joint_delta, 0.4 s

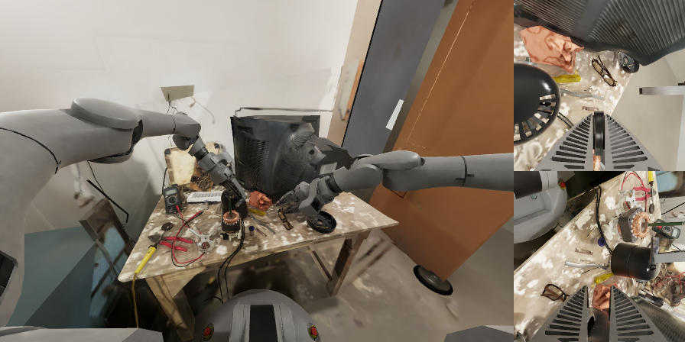R joints 45 -78 -132 -130 -16 5 30, 370 -89 165, 43 52 -74, 32 67 67, 34. L joints -32 27 120 -48 -86 62 -66, 425 88 180, -12 -63 -77, -51 -63 59, 15. Base. Camera -121 26 589, 89 -1 -45, 0 -100 1

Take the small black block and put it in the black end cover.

R446576552396510318472501 L528523458445419502584495 B500500500
